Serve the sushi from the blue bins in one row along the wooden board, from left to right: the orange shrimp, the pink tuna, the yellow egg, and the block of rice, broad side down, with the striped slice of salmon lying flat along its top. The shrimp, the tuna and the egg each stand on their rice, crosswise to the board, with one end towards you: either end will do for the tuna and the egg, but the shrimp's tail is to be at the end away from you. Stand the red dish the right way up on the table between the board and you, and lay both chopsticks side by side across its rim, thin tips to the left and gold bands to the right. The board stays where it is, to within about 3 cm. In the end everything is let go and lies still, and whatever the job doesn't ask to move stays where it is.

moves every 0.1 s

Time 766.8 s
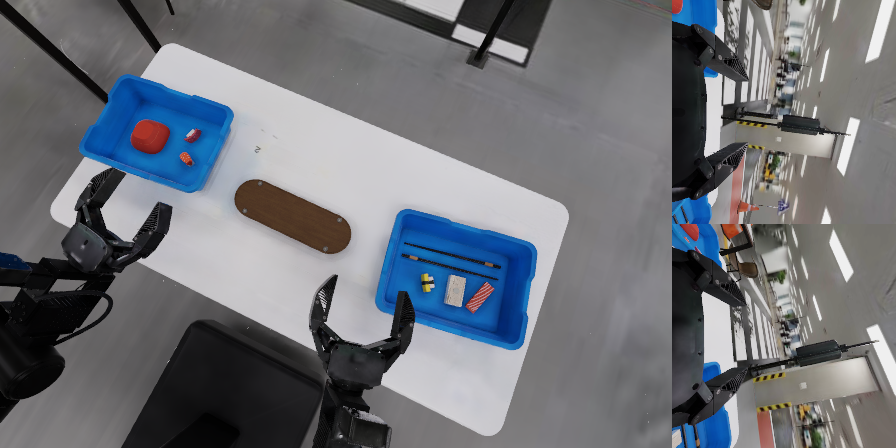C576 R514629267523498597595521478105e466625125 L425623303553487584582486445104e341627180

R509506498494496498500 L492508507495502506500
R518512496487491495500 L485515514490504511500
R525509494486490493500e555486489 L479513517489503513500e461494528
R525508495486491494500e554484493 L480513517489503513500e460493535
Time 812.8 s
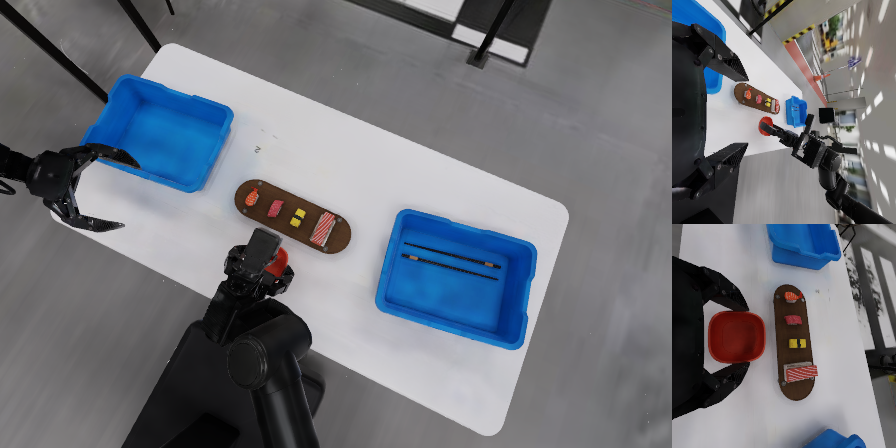C576 R460693279507589545590514458092e489628174 L409651300589544486479511403105e307576257

R502511498496499490490
R502510498497499494490
R501509499498500497490e504497507
R502507500499500497490e506496507
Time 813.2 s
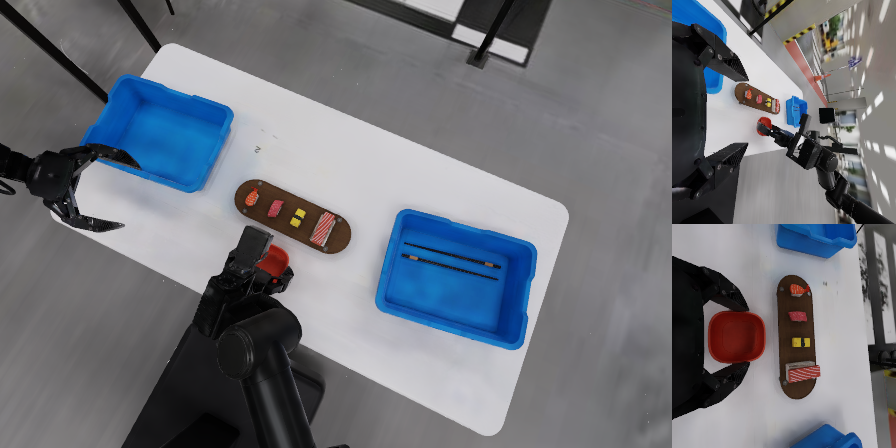C576 R460697278514590542590505458092e488628178 L409651300589544486479511403105e307576257

R503507499499499497490
R503507499498500497490
R503507499498500497490
R500505500
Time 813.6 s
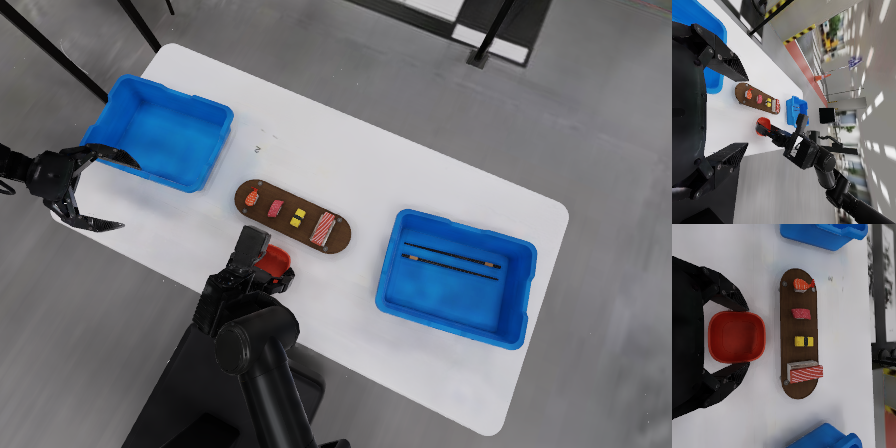C576 R461700277517590540591501458092e488628179 L409651300589544486479511403105e307576257

R501503500
hold
hold
hold
R501501500500500499514
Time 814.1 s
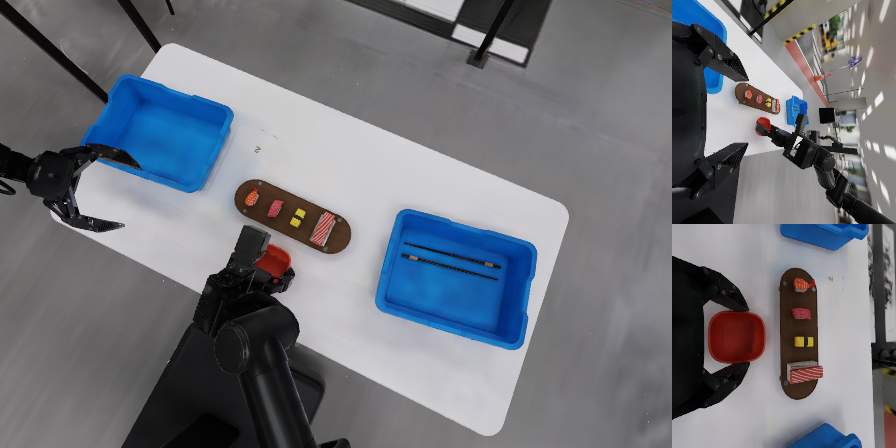C576 R461700278518590540591501458092e488628180 L409651300589544486479511403105e307576257

R501501500500500499514
R500498500500500500511
R500493500500500500506
R505478500500504501500
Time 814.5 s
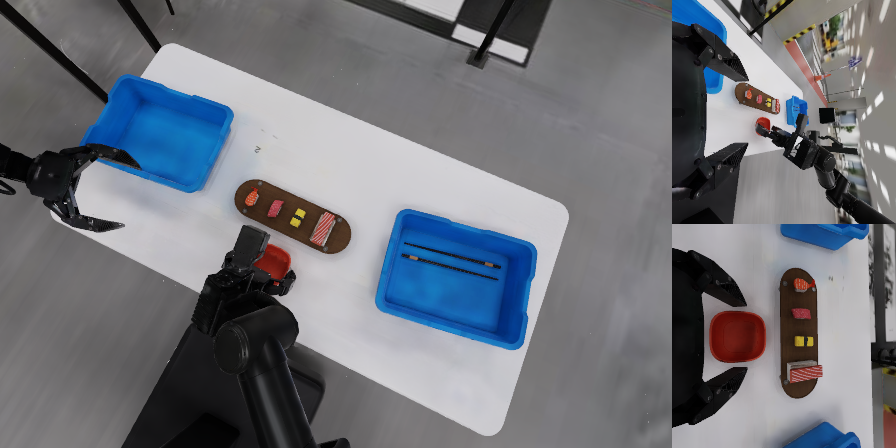C576 R461698277518590539590500457104e488628179 L409651300589544486479511403105e307576257

R510465500501508502500e510497498
R517467501502510503500e513496497
R524473502501510503500
R529479501501510503500
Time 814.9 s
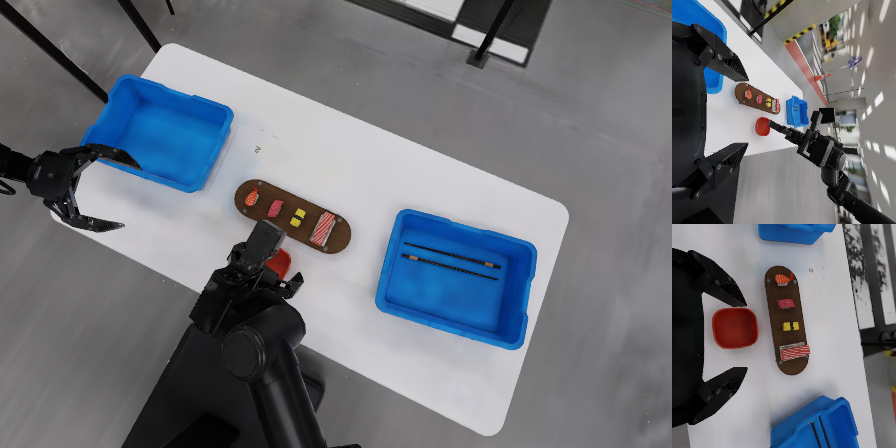C576 R469687277520591537583504445104e492626178 L409651300589544486479511403105e307576257

R531483501502511503500
R532488499501511504492
R532490498500511504492
R535491498500511503483
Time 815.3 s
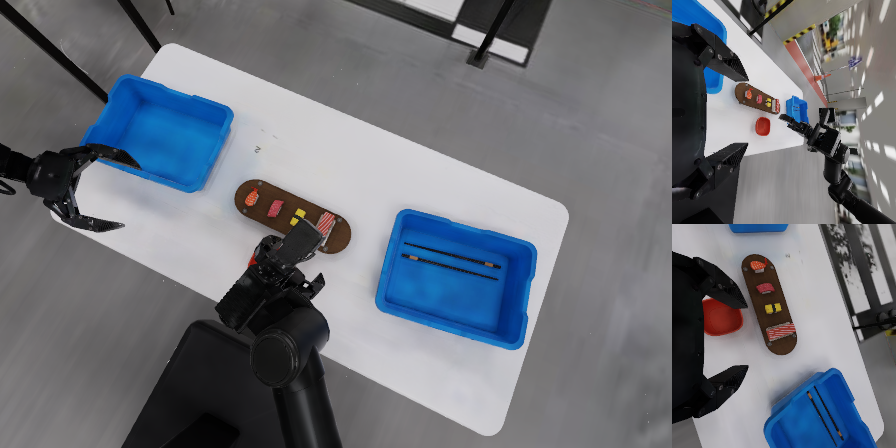C576 R480682277520592535575508434100e495626176 L409651300589544486479511403105e307576257

R534492499501511503486
R535493498501511503477
R534495498500511503483e513494496
R535496497500511503475e514493497
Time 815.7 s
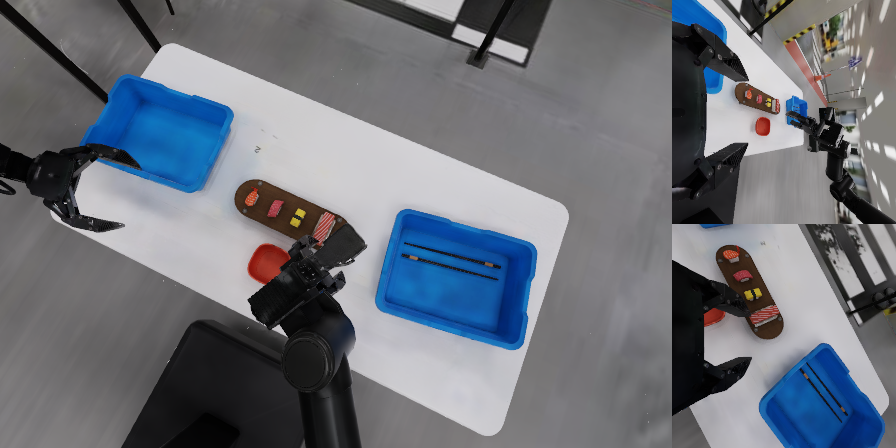C576 R496680276521593532561513422073e500624174 L409651300589544486479511403105e307576257

R535495499500511503482
R535496499500511503475
R536496499501511503482
R536496499501511503477
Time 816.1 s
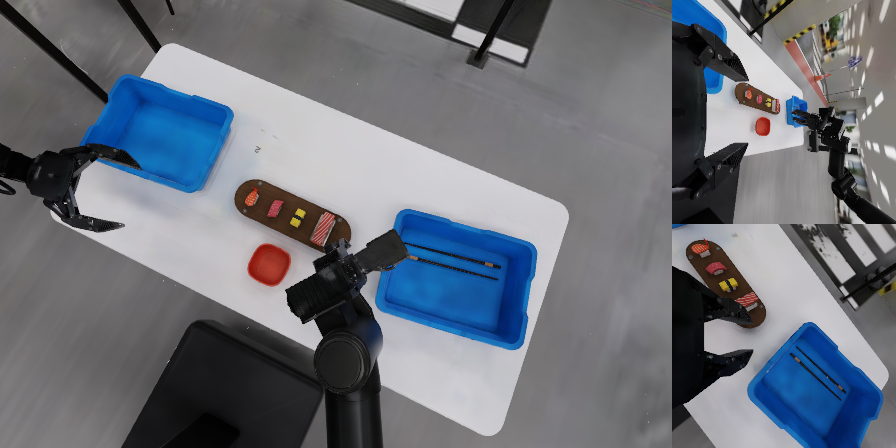C576 R509679276521593529548516414046e503622173 L409651300589544486479511403105e307576257

R536497499500511503484
R535498500500511503482
R536498499501511503488e513491502
R536498499501511504490e514490501
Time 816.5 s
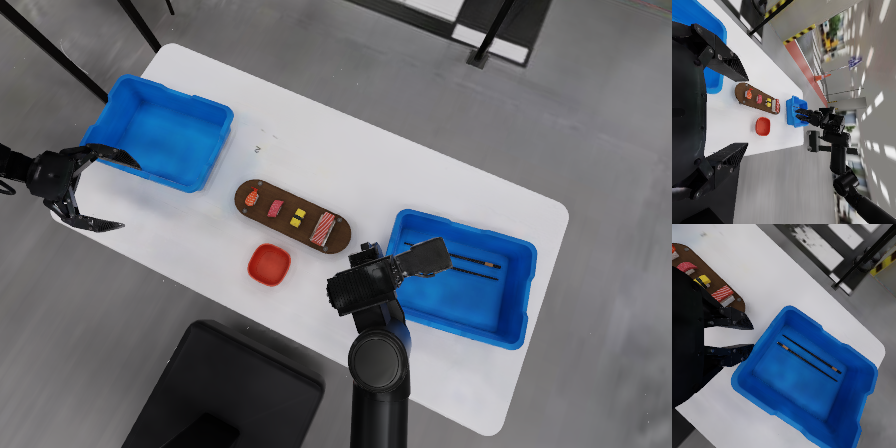C576 R524678276520594526533519407027e507619174 L409651300589544486479511403105e307576257

R537499498500511503495
R535500500501511503500
R535501499501511503500
R535502498500511503500
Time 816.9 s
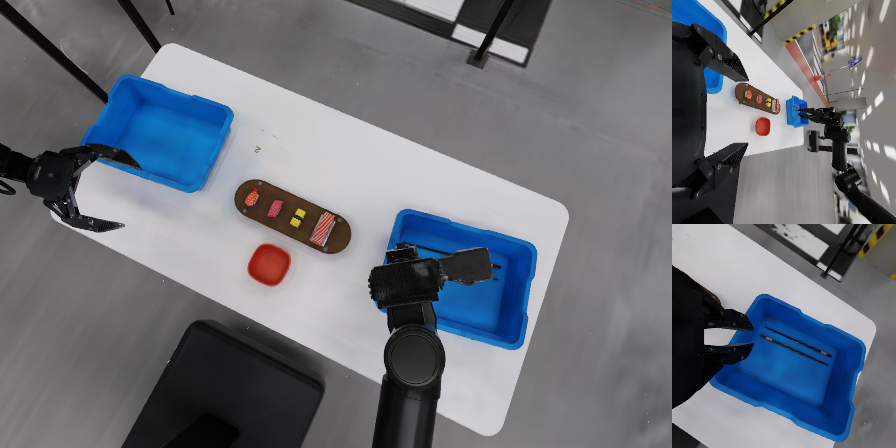C576 R538679275519595523517520404023e510616177 L409651300589544486479511403105e307576257

R535503499500511503500
R534505500501511504500
R533506500501511504500e509489511
R531510499500511504500
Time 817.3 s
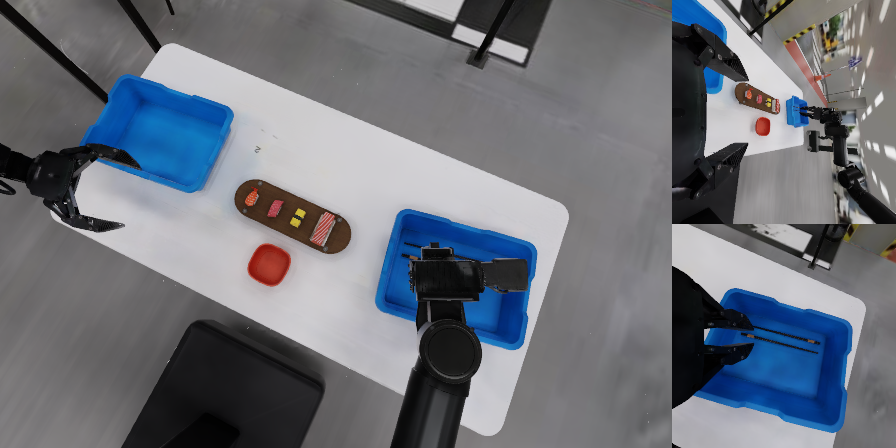C576 R551682275518596521500521402023e512613181 L409651300589544486479511403105e307576257

R531513498500511503500
R517509499500507502500
R511511500500506502500
R511515502500506502500
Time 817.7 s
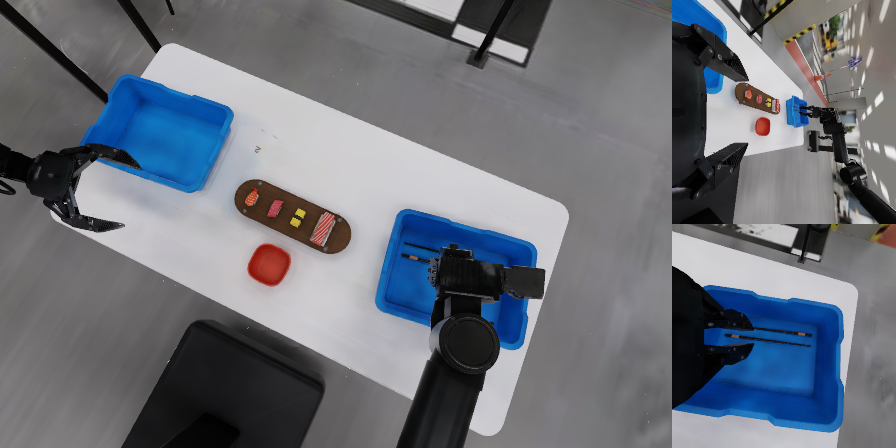C576 R558686275517597520490522403023e513611185 L409651300589544486479511403105e307576257

R511515499500506502500
R507508500500504501500
R504508500500503501500
R502508502500503501500
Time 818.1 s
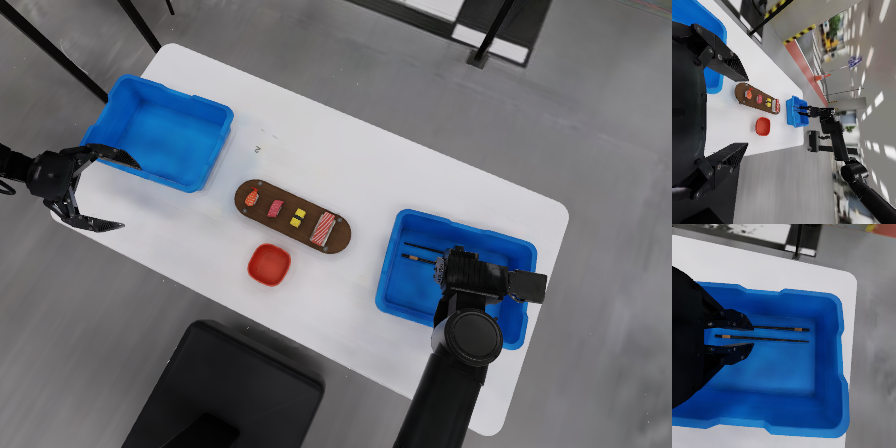C576 R562692274515597519482521404023e512609189 L409651300589544486479511403105e307576257

R501509500499503500500
R501507501500503500500
R501507500
R502506500500502501500
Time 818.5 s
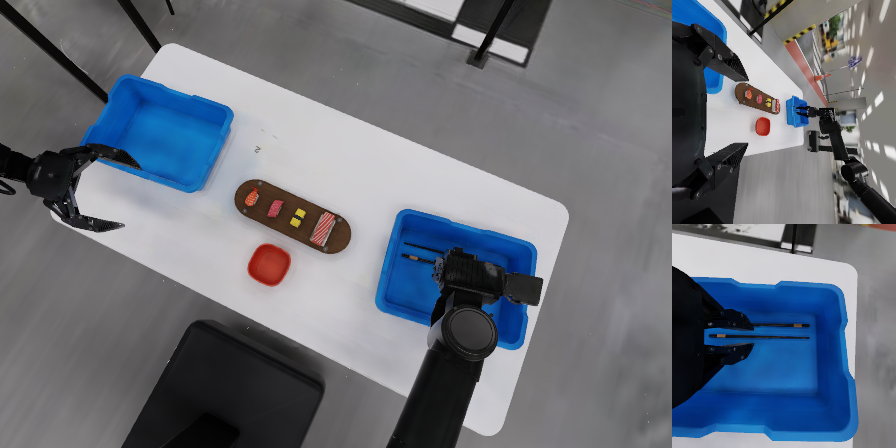C576 R562695274516597518479521405023e511608192 L409651300589544486479511403105e307576257

R501506501500503501500
R500504502
hold
hold
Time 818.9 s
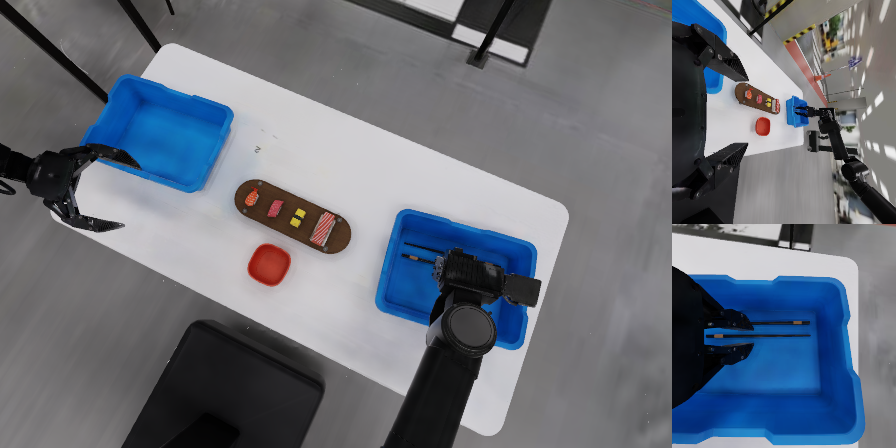C576 R562697274515597517476521405023e511608194 L409651300589544486479511403105e307576257

hold
hold
R502504502
R503508503
R502508502501500500500
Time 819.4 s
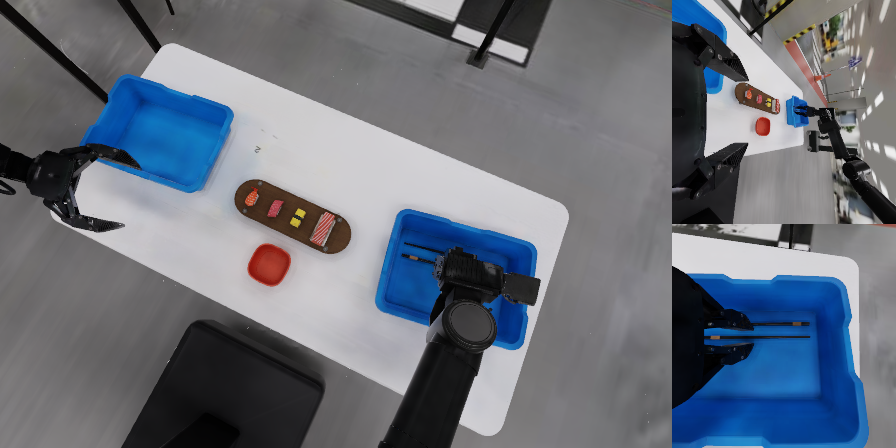C576 R563699275516597518476522405023e511606196 L409651300589544486479511403105e307576257

R502507501
R502508500
R502507501
R501504501
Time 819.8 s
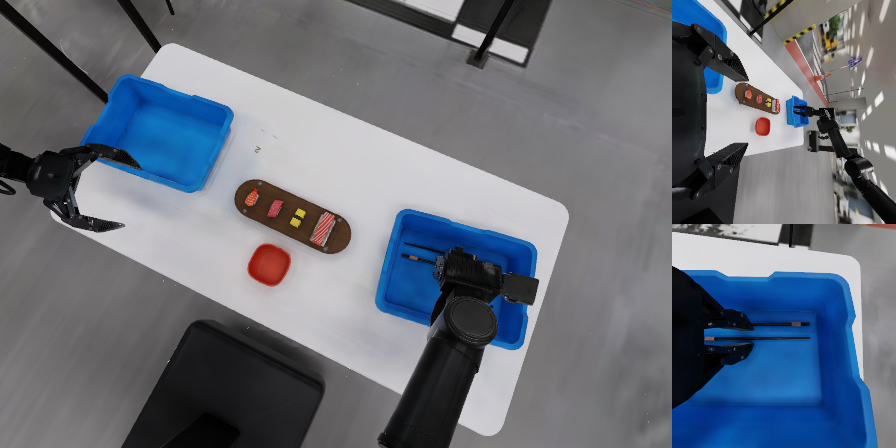C576 R565701276516597519476523406023e510604200 L409651300589544486479511403105e307576257

R500503498500500500477
R498504496500499500477
R499504496500500500486
R500503497
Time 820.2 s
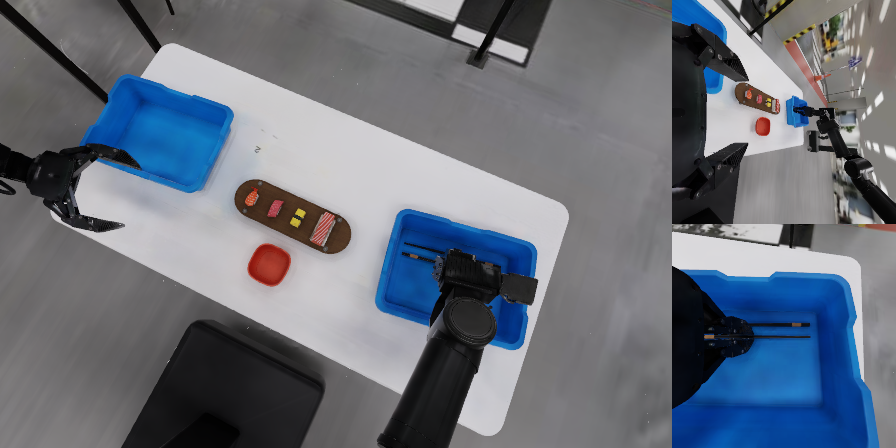C576 R564702276516597520477523406005e510604199 L409651300589544486479511403105e307576257

R500502496
R499502496
R499503497
R500502498e500498503
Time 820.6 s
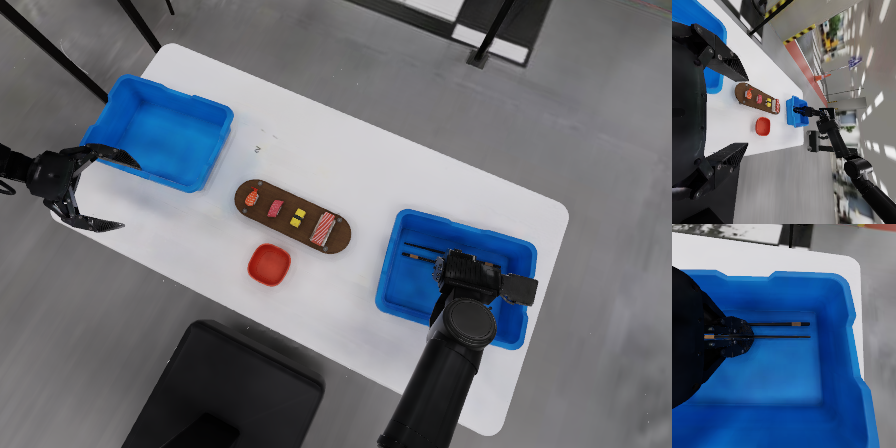C576 R564702276516597520476523406005e510604199 L409651300589544486479511403105e307576257

R499502497
R499502497
R499502498e500498502
R499502498
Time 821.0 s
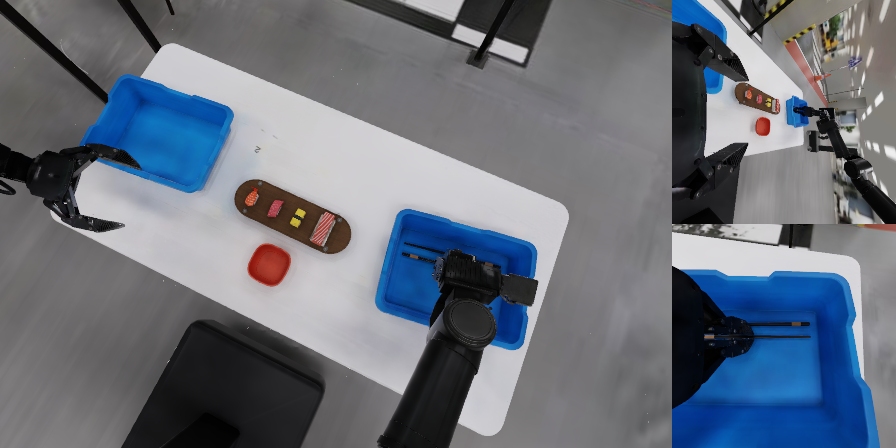C576 R564702276516597520476523406005e510604199 L409651300589544486479511403105e307576257

R500502498
R500502498
R499502498
R499502498
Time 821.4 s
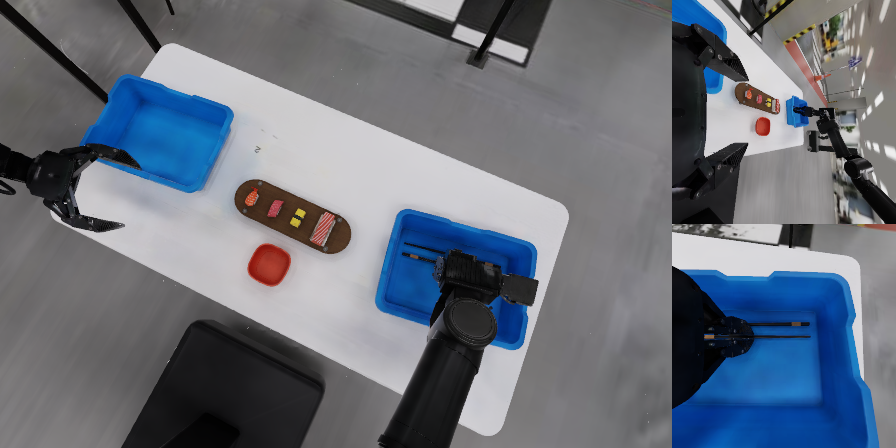C576 R564702276516597520476523406005e511604198 L409651300589544486479511403105e307576257

R499502498
R498488498499494499496
R498475498498489498496
R499468503500484497496
R496468505500481497496
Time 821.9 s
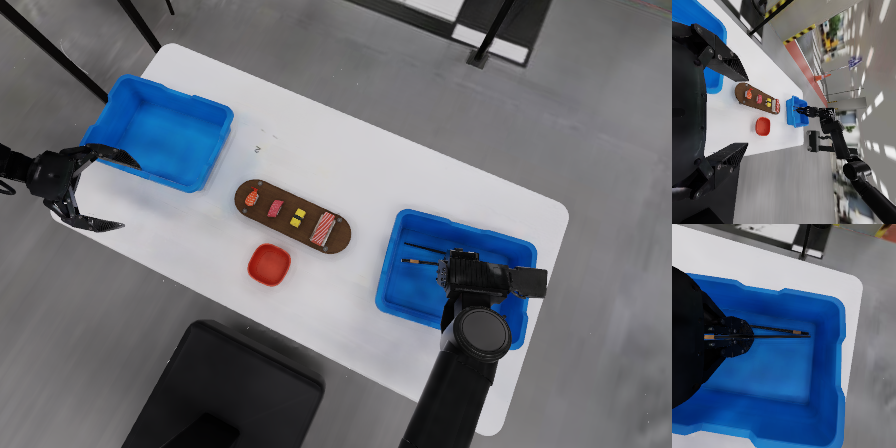C576 R563693275515597520494521402005e514605192 L409651300589544486479511403105e307576257

R494470502499481496496
R492471503499481496496
R488473503499480496496
R487473503499480496496
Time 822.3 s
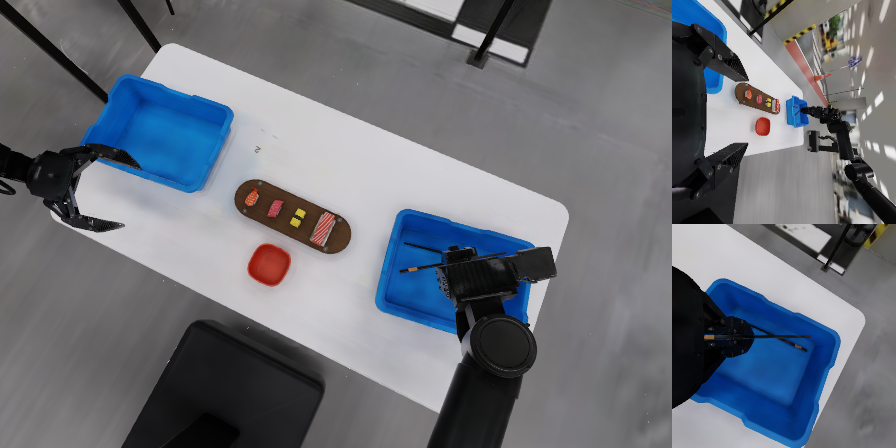C576 R559682275514597521523518404005e519604186 L409651300589544486479511403105e307576257

R483476503499480496496
R481478503499481495496
R477481504500481496496
R474485503499480496496
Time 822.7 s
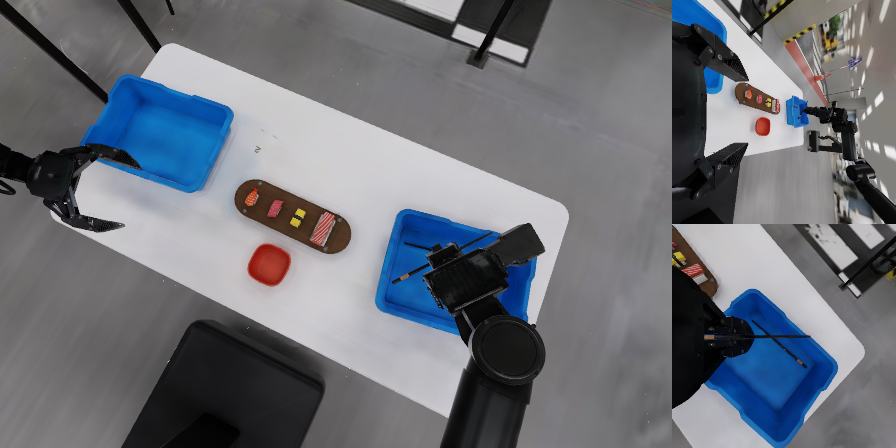C576 R551675275513596523550514414005e522602184 L409651300589544486479511403105e307576257

R473490502499480496496
R472491503499480496496
R473493503499481496496
R473495504499481496496
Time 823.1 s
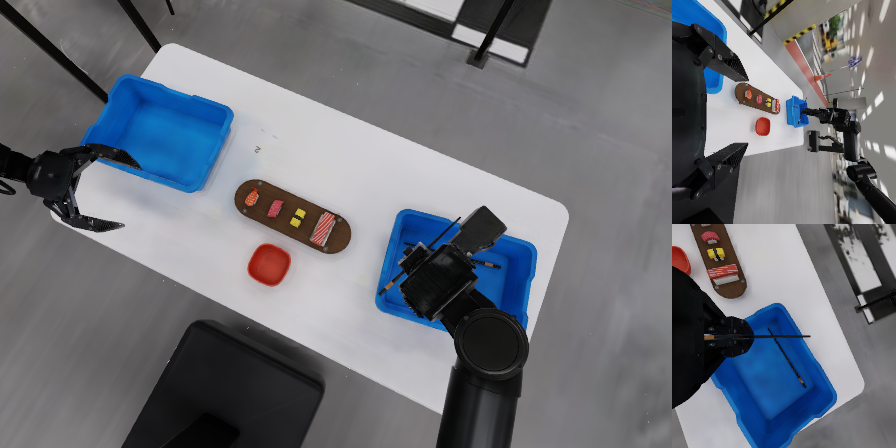C576 R540673275511596524570510429005e522601183 L409651300589544486479511403105e307576257

R473497503499480495496
R473498503499480495496
R472500503499480496496
R471500503499480496496
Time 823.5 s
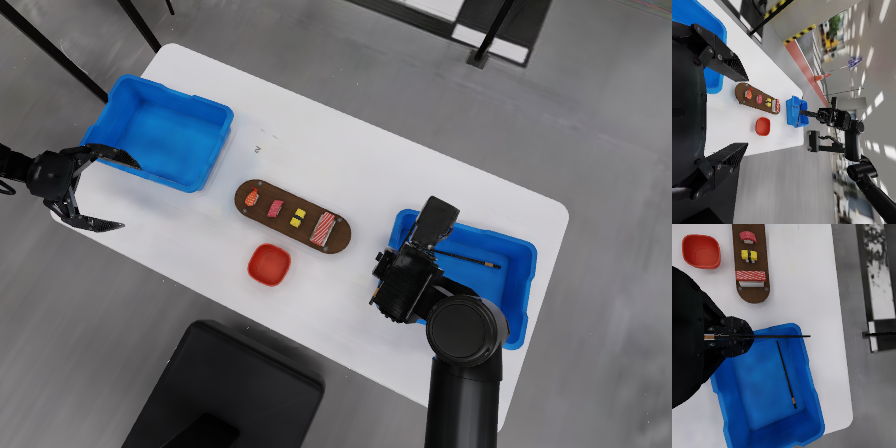C576 R528674275510596525589502455005e522600185 L409651300589544486479511403105e307576257

R471501503499480496496
R471501504499480497496
R471502504499480497496
R471502504499480497496
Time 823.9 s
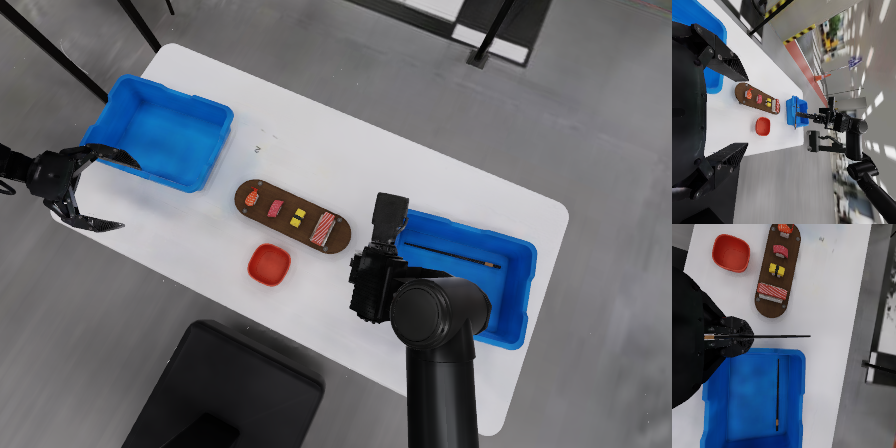C576 R516676275507597525598498482005e521600188 L409651300589544486479511403105e307576257

R471503503499480497496
R471503503500480497496
R471504503499480497496e503488510
R471504502499480497496e503485512
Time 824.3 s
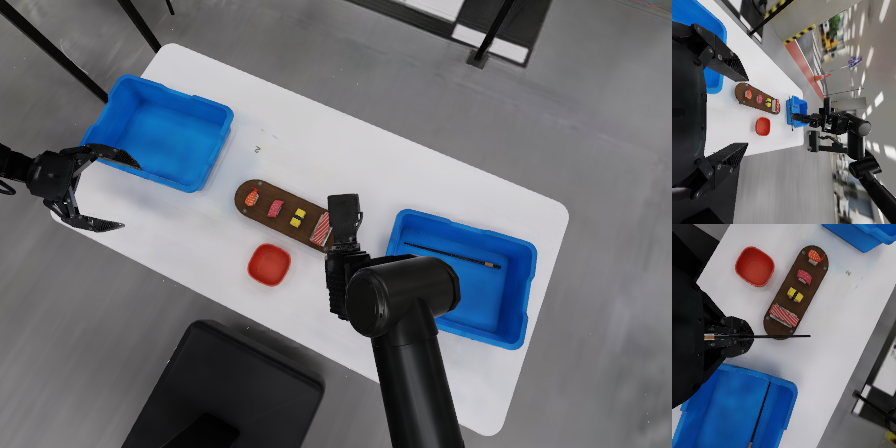C576 R504679276503597525599494510005e521597192 L409651300589544486479511403105e307576257

R475504502499480496496
R473505502499480496496
R471505502499479497496
R471505501499479497496e499485516
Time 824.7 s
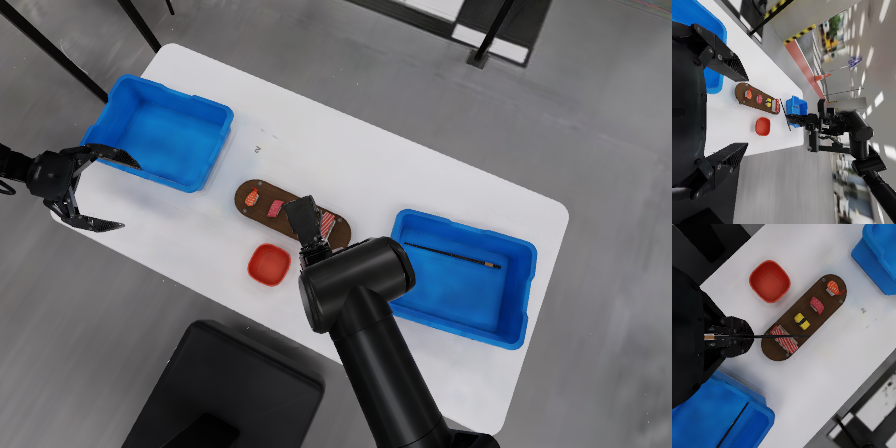C576 R494682276500597523592491538005e520594198 L409651300589544486479511403105e307576257

R472505502499480496496e498484517
R473505502499480496496
R472505502499480497496
R471506502499480497496
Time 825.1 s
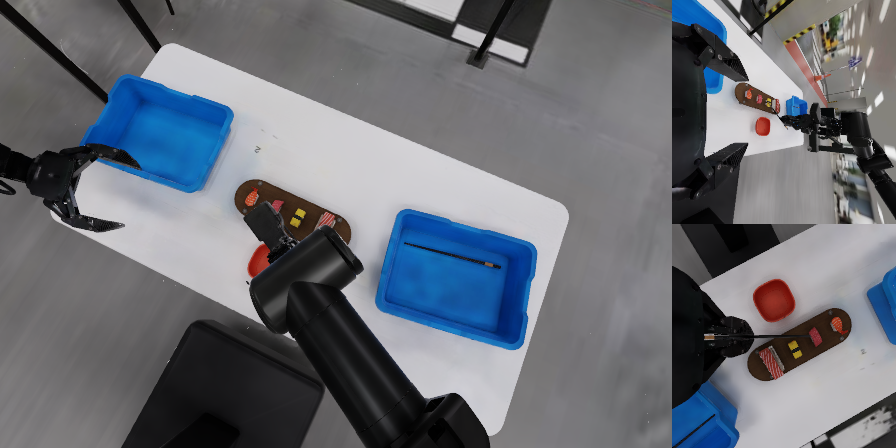C576 R483685276499598521577488563005e518589204 L409651300589544486479511403105e307576257

R471506501499480497496
R472506500499479497496
R474506501499481497496
R478505501499484498496
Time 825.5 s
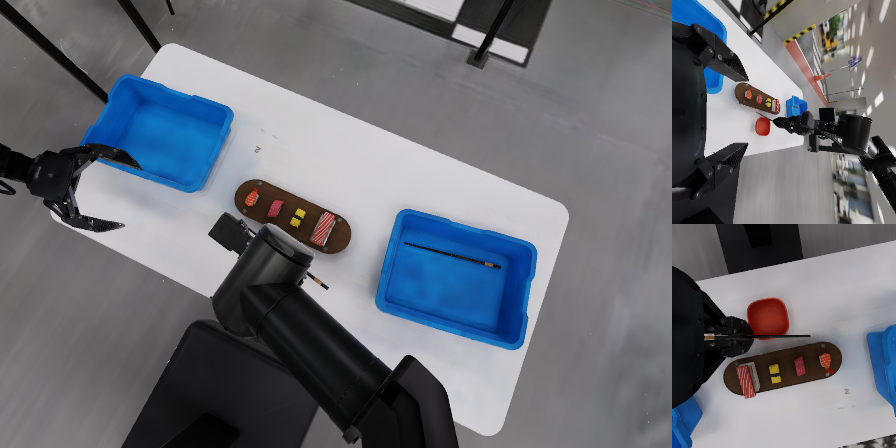C576 R472689276497598518556487582005e513586211 L409651300589544486479511403105e307576257

R482504501499487498496
R488504501500492498496
R489504501500495499496
R492504501500496500496
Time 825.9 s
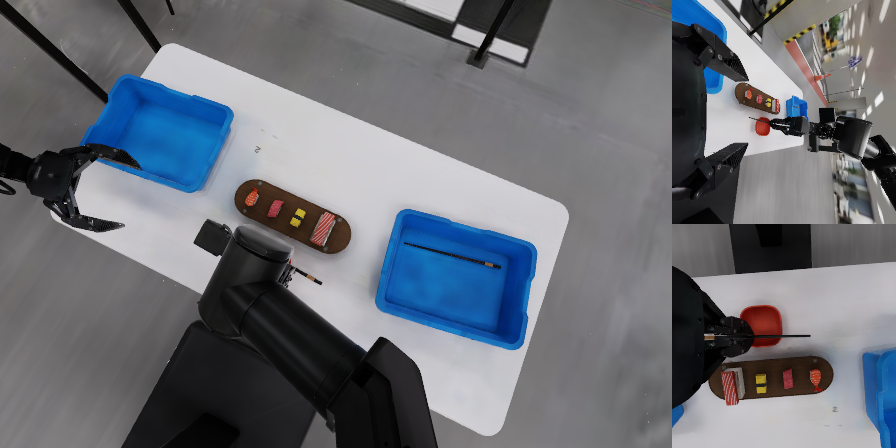C576 R467691276497599517547487587005e510585214 L409651300589544486479511403105e307576257

R492503501500496500496
R494502501500497500496
R492502502501497500496
R493502502501497499496
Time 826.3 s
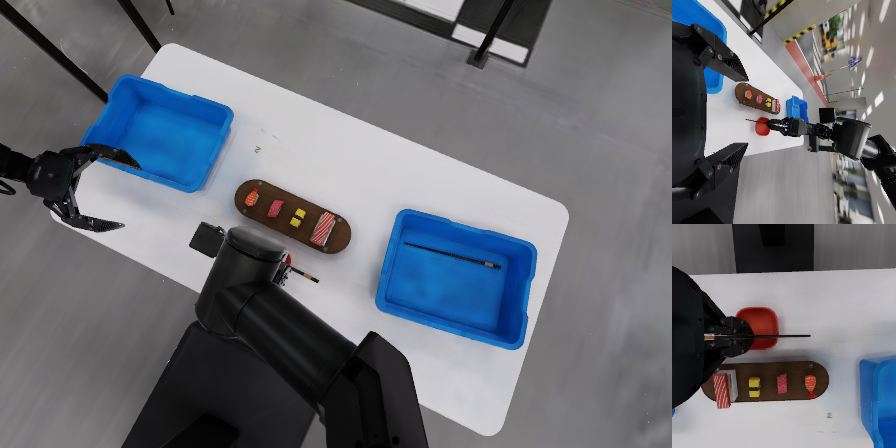C576 R465692276497599517543486589005e509585215 L409651300589544486479511403105e307576257

R494501501
R496500500
hold
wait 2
R499500500500499500514
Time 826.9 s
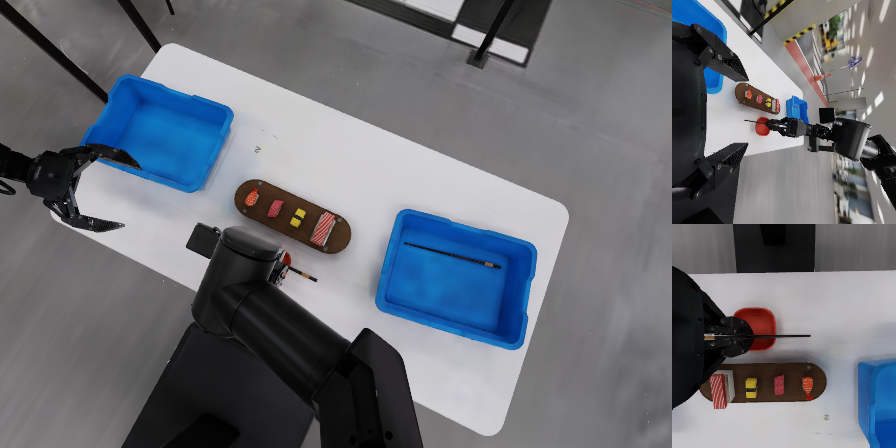C576 R464693276497599517542486590005e508585216 L409651300589544486479511403105e307576257

R499500500500499500510
R498497500500500501508
R499493501
R512488501500500499500
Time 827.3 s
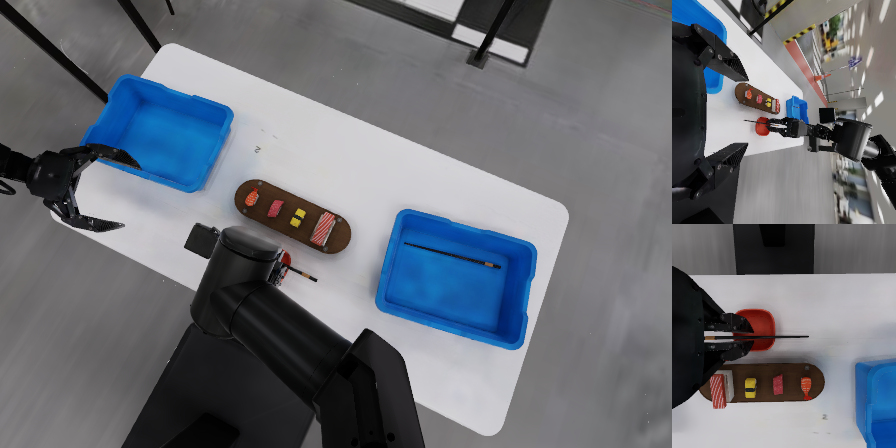C576 R463692276496598517542486590014e508585216 L409651300589544486479511403105e307576257

R525484501501499498500
R533486501
R534490501501499498500
R535492501502499497500
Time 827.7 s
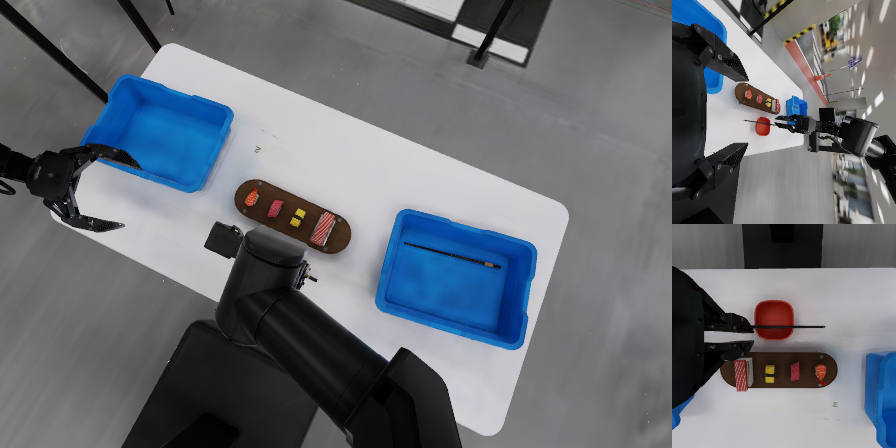C576 R476686277499598518540484590014e516578212 L409651300589544486479511403105e307576257

R534492501502499497500
R534493500501499497500
R534492500501499497500
R535493500502499497500e514493485
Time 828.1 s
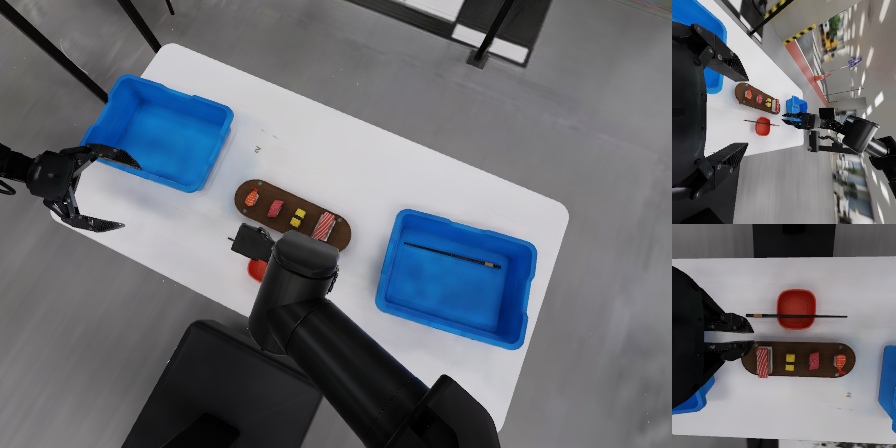C576 R490684277503598521538480590014e521574208 L409651300589544486479511403105e307576257

R535493501502499497500e514494484
R533494499501499498500
R534493500501499498500
R536493500501499497505
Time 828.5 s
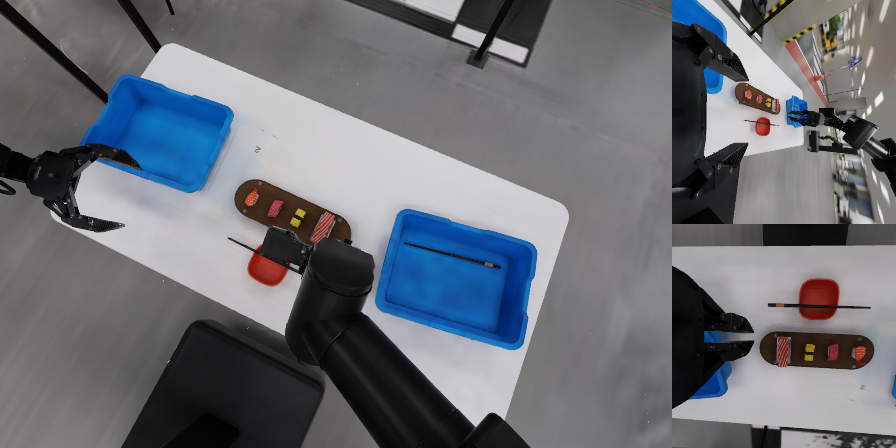C576 R504681277505597523536477591014e526571202 L409651300589544486479511403105e307576257

R536493500502499497505
R536494500502500497505
R537495500501500497500
R536495501501499497500
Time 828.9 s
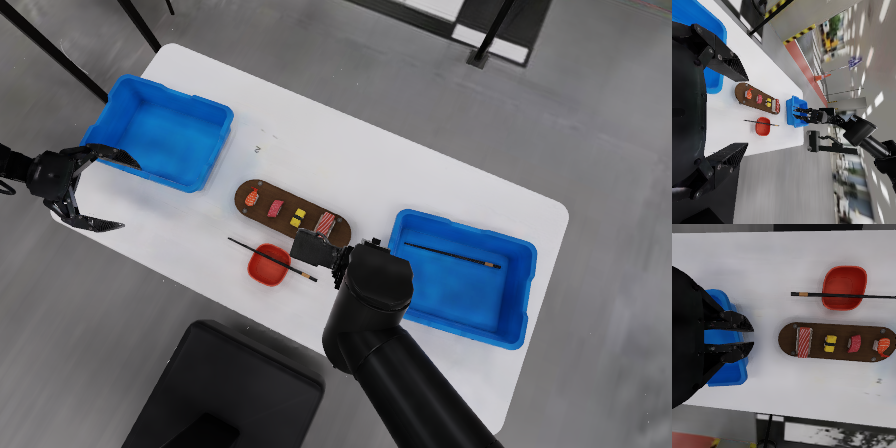C576 R518679278509596525533473590019e530568197 L409651300589544486479511403105e307576257

R537494500501500497500
R537495499501500497500
R537496500502499497500e506501487
R537497500501499497500e506503487
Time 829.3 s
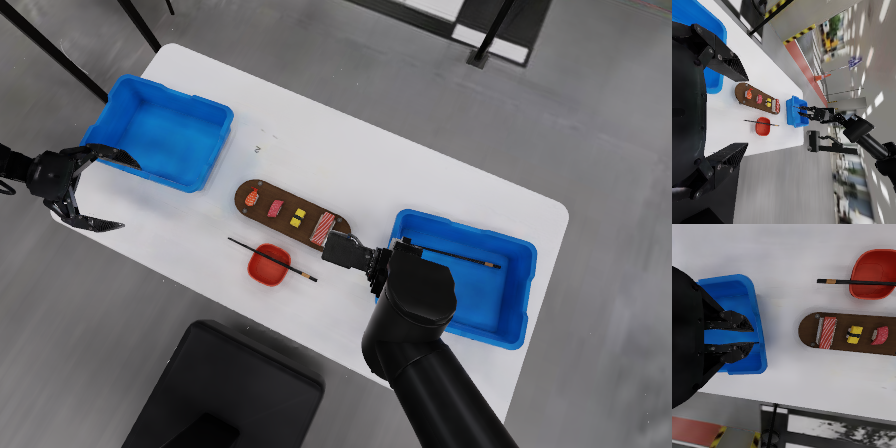C576 R532677279513595528530470590019e532567193 L409651300589544486479511403105e307576257

R535499498501500498500
R535500500502500498500
R537501498501500497500
R537503497501500497500
